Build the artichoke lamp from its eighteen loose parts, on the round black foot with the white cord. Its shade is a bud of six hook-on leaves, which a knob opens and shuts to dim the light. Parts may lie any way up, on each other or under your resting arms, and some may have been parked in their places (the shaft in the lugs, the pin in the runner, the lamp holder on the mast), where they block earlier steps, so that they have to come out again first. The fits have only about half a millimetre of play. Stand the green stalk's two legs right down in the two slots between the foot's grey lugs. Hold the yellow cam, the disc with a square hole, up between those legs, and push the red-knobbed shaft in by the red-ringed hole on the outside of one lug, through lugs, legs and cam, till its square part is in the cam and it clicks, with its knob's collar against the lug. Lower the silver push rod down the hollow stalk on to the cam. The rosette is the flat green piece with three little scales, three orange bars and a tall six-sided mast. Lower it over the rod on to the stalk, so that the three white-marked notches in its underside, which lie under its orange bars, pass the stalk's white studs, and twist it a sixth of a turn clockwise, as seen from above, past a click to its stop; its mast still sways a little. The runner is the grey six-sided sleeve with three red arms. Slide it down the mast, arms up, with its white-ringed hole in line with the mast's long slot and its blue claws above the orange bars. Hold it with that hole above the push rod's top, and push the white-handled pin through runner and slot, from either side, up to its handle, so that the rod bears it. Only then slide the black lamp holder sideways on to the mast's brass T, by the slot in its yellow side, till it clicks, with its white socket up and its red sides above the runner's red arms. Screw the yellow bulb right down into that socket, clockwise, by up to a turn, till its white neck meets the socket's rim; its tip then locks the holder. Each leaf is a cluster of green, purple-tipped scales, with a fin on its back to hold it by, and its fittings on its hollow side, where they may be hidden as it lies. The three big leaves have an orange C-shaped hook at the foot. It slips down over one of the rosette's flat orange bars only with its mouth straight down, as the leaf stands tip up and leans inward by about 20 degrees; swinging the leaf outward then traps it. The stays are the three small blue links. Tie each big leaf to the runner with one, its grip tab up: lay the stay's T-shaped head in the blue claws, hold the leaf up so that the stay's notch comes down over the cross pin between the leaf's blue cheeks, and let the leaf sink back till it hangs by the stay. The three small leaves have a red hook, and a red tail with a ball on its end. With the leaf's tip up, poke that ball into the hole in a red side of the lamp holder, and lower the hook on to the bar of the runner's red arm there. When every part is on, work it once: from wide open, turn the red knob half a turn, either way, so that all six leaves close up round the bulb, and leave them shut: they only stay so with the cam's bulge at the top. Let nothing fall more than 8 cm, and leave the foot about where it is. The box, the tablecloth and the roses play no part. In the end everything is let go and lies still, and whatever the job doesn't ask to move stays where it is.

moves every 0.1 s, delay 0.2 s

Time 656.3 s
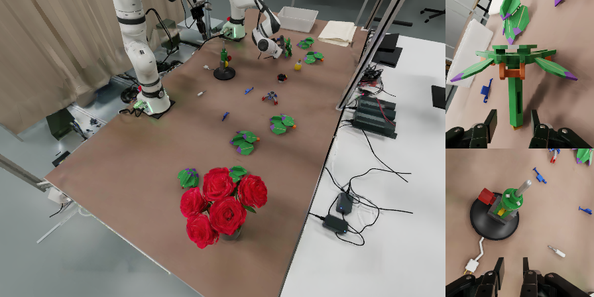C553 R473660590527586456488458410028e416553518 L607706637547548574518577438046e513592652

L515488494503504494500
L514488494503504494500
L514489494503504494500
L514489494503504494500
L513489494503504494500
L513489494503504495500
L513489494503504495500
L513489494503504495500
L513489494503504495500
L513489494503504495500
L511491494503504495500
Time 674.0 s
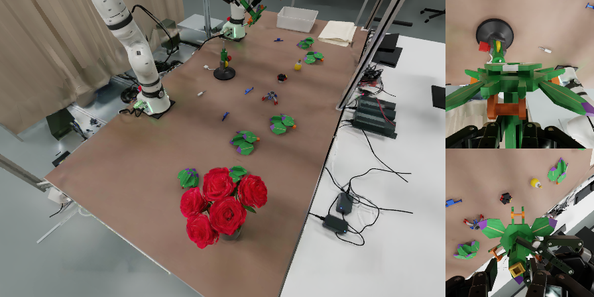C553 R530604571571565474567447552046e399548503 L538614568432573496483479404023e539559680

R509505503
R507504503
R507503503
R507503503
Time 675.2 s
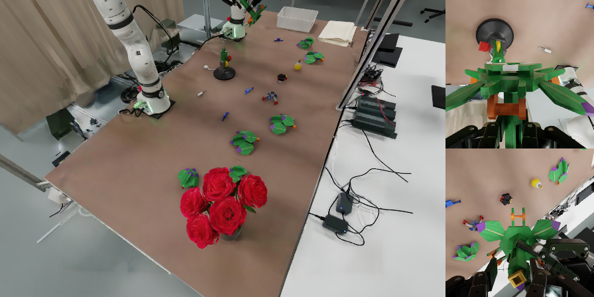C553 R532607570571566474568448552046e401548503 L538614568432573496483479404023e539559680

R501497504
R501497504
R501497504
R501497504
R501497504
R501498503
R501499502
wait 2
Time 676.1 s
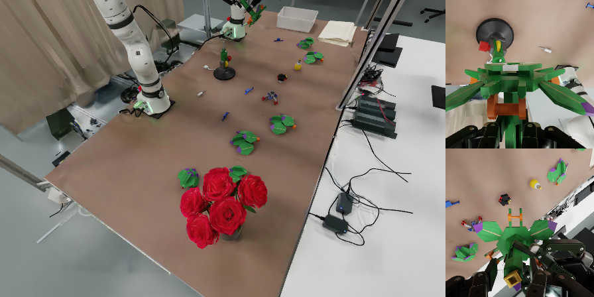C553 R533606572571565474567447552046e401548504 L537614568432573496483479404023e539559680

hold
R499500498
R499500498
R499500498
R499500498
R499500498
R499500498
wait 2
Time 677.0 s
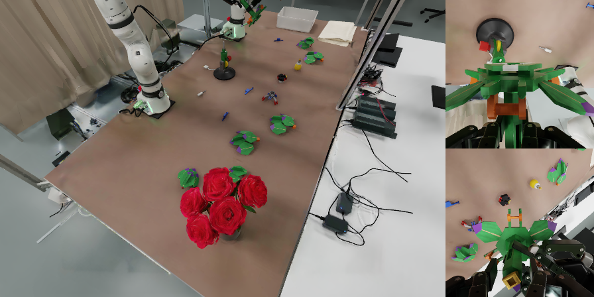C553 R533606571571565474567447552046e402548504 L537614569432573496483479404023e539559680

hold
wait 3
R499499500500499500460
R499499500500499500460
R499499500500499500460
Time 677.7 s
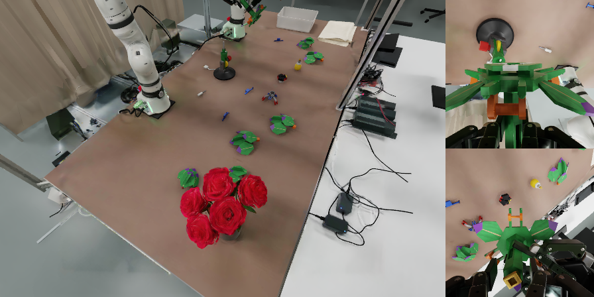C553 R533606571571565474568448552044e402548504 L537614569432573496483479404023e539559680

R499499500500499500473
R499500500500499500477
R499500500500499500477
R499500500500499500477
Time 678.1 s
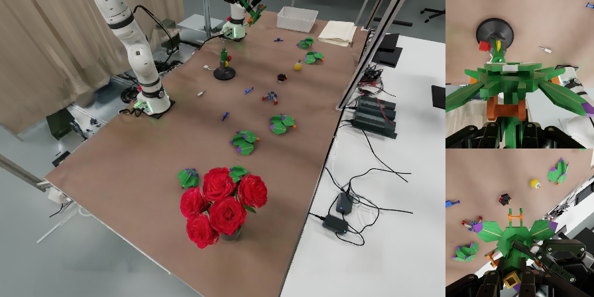C553 R533606571571565474568448552023e402548504 L537614569432573496483479404023e539559680

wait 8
L500501500499500500514
L500501499499500500513
L500500499499500500513
R499499499 L500500500500501500506
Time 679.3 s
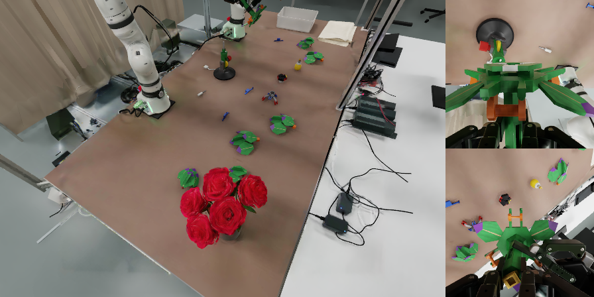C553 R533606572571565474567448552023e402548504 L538614568432573496484479404030e539559680

R499497497
R499496497
R499496497
R499496497
R499496497
R499497497
R499498497
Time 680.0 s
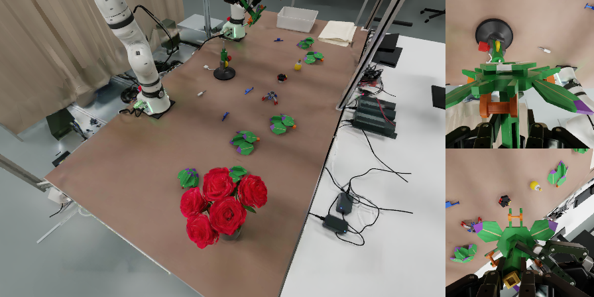C553 R533606572571565475567448553023e401548504 L538614568432573495484479404036e539559680

R500499497
R500500497
R500501497
R500501497 L501501498
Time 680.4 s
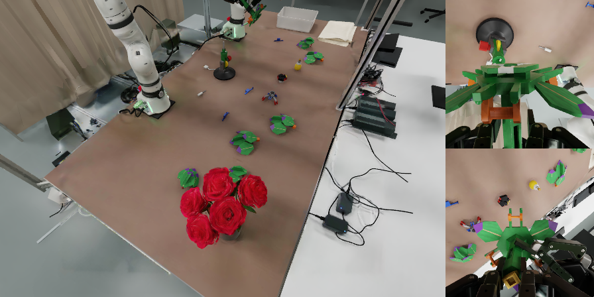C553 R533606572572565475566447553023e401548504 L537614569431573496483479404036e539559680

R500501497 L501501498
R500501497 L501501498
R500501497 L501501498
R500501498 L501501498
R499501498 L501501498
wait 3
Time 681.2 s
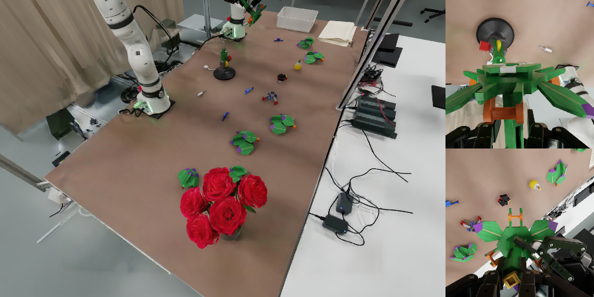C553 R533606571572565475567447553023e401548503 L537614569432573497483479404036e539559680

hold
hold
L506493501
L512487501
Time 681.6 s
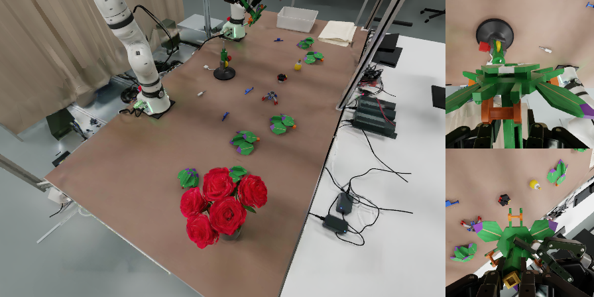C553 R533606571571565475567448553023e401548503 L537614568432573497483479404036e539560680

L517482501
L519480500
L519480499
L518480498
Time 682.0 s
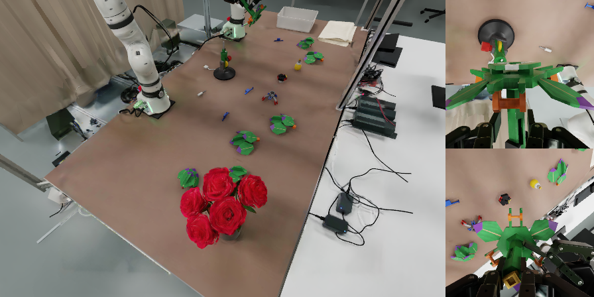C553 R533606571571565474567448553023e401548503 L541610569432573497482479404036e540560679

L512487498
L507493497
L502498497
L499500497
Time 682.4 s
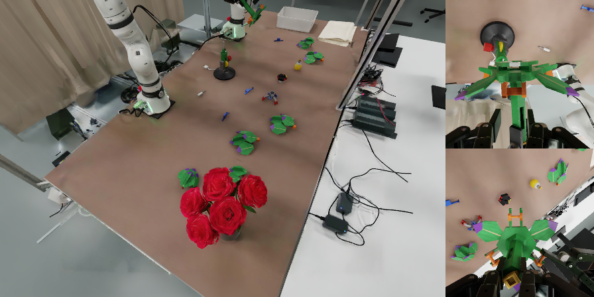C553 R533606571571565474567448553023e401548503 L546605570432573497481478404036e543562677

L499500498
L499499498
L499498499
L500498499
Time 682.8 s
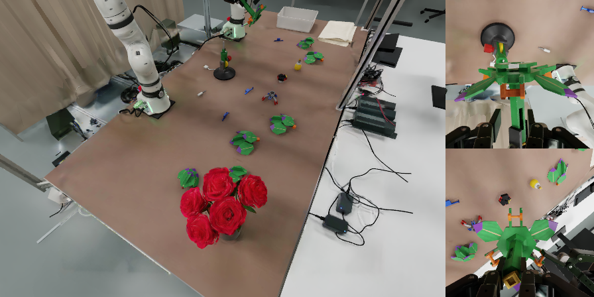C553 R533606571571565474567448552023e401548503 L546605569432573497481478404036e543562677

L500498499
L500498499
L500498499
L500498499
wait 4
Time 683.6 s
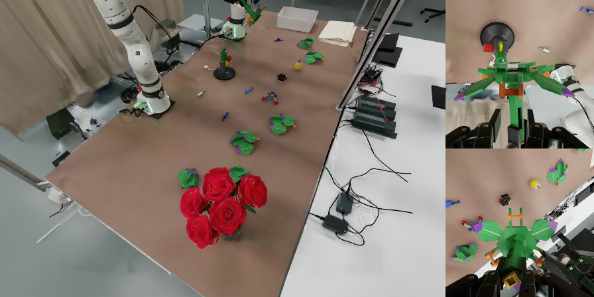C553 R533606571571565474567448552023e401548503 L546605569432573496482479404036e543562676

hold
hold
R498504498503503503490
R495508497505506505490
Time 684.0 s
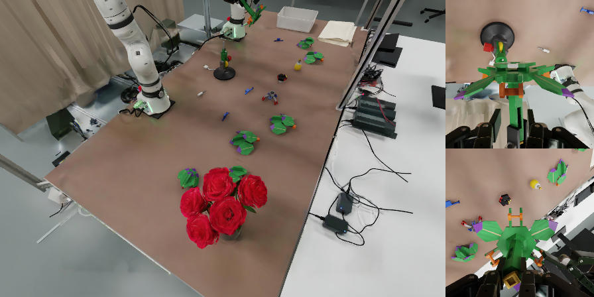C553 R533606571571565474567448552023e401548503 L546605569432573496483479404036e543562676

R489517495511512512490
R484523494515517517490
R475529498520521523490
R470532504523524527490
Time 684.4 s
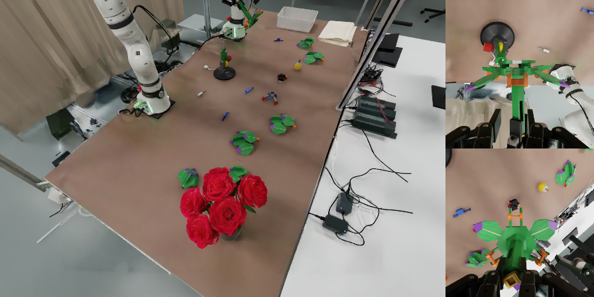C553 R526613569557578474580453536023e401548503 L546605569432573497483479404036e543562676

R467530513523523529490 L500508501498503501500
R467527520521522529490 L500516502497506502500
R471521526519518527490 L499534506493514505500
R475517529517516525490 L498550510489520509500
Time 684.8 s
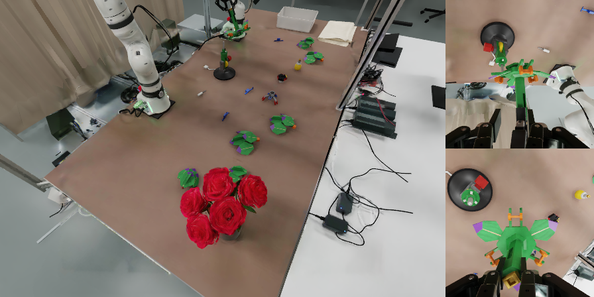C553 R513621570529594483596472509023e402548503 L546606569432573497482479404036e543563675

R482515527513512520490 L496568517483527514500
R488514524511510517490 L494579522479532519500
R497515518507506511490 L488582530474534524500
R504516512504504507490 L483581535471534528500
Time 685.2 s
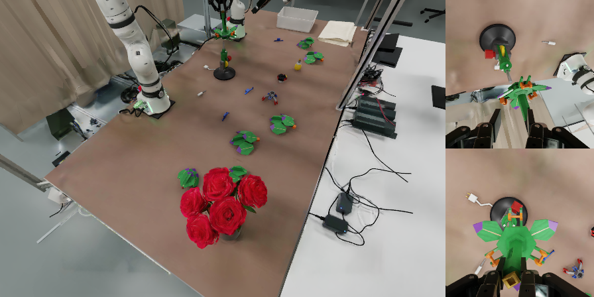C553 R501626578504600497600495492023e405548504 L545626573424565508458461418036e544567670

R509512507502502504490 L477571538468531530500
R510509506501502503490 L474562540466528532500
R511506505 L472546539466523531500
R511504505 L471534538467519530500
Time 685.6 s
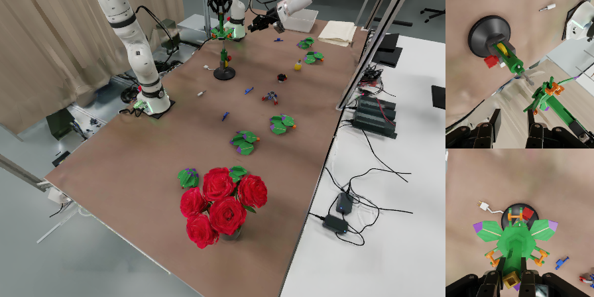C553 R500628579501600499600499490023e407549504 L541648582414547518451431446036e547573664

R511503505 L473522533470514527500
R511503505 L474514530472511525500e515502503
R510503505 L477507525476507522500e513499505
R508502504 L480503522479505519500
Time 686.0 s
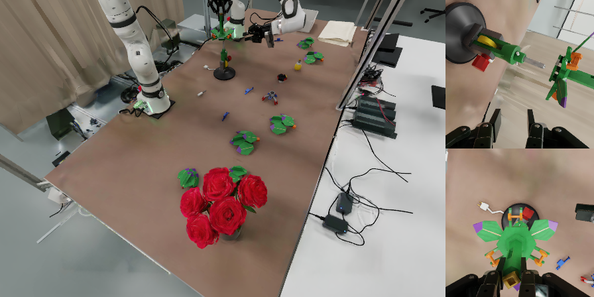C553 R501629579500600499599500489023e408549505 L533660593406527523469407482036e550578661

R505501503 L485499519484504515500
R502500502 L487498515487503512500
L489496511491501508500
L491496508494500506500
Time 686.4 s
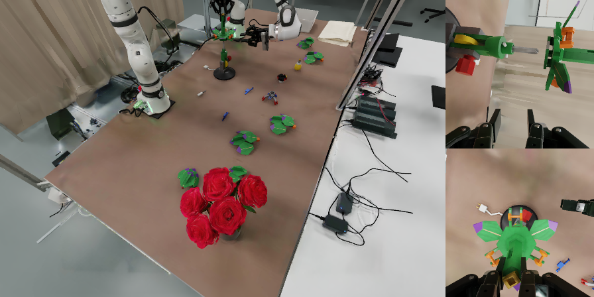C553 R503629580499600499599501489023e410549505 L531662597405518524480402496036e552579660

L493496506496500504500
L493495506497500504500
L493495506497500503500
L494495506497500503500
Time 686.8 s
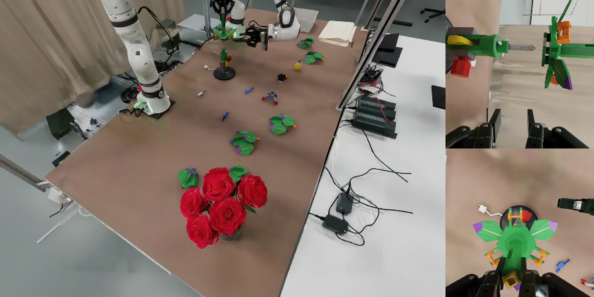C553 R503629580499600500599501489023e410549505 L530662597404517524482402498036e552579660

L494496506497500503500
L494496506497500503500
L494496506497500503500
L494496506497500503500
L494496506497500503500
L495496506497500503500
L496496505
L498496504
L499496502
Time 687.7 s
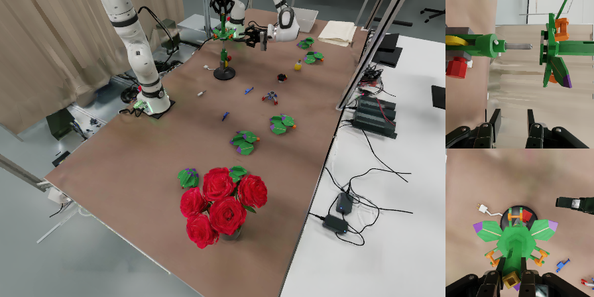C553 R503629580499600500599501489023e410549505 L529662598404514524486401500036e553579660

L499496502
L499497502
L499498502
hold
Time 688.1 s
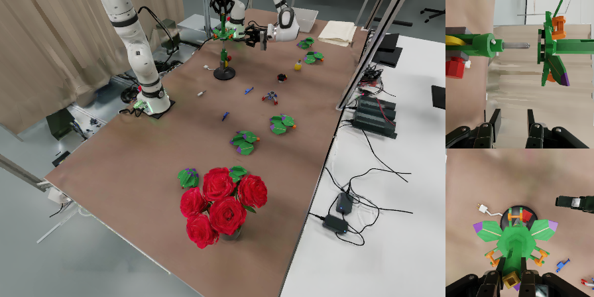C553 R503629580499600500599501489023e410549505 L529661598404514524486401501036e553579661

hold
hold
hold
hold
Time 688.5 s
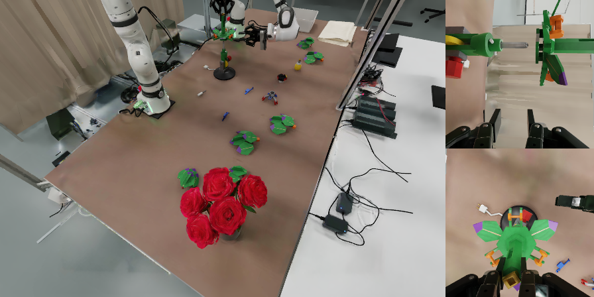C553 R503629580499600500599501489023e410549505 L528660599404513524486401501036e553578661

L501502500
L501502500
hold
hold
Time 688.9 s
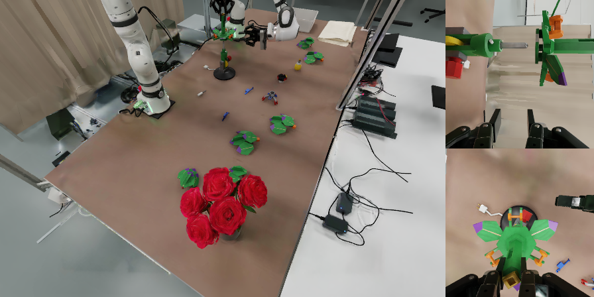C553 R503629580499600500599501489023e410549505 L528660599404514523486401501036e553578662

R500506499
R500512499
R500516499
R500519499
R502520501
R503516502
R503515502
